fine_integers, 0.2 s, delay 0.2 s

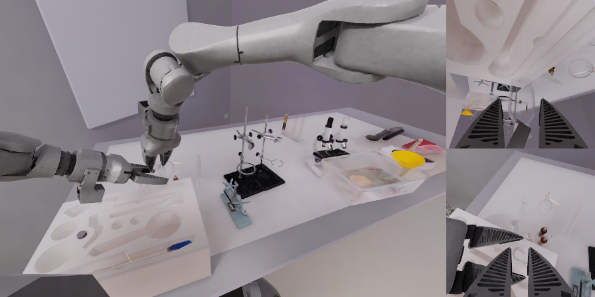R 255 244 293, 36 34 -87, 69 -72 0, 33. L 252 249 250, 57 -57 -59, 70 71 -1, 76. Base. Camera -235 23 636, 87 0 -50, 0 -100 0
25497,24444,29310,-26548,-10722,-7058,3309,25191,24876,24959,8452,20654,-4438,7601,0,0,0

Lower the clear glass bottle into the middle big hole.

25550,24307,29244,-26572,-10715,-7053,2810,25605,24632,24516,8451,20674,-4391,7085,-28,2,1
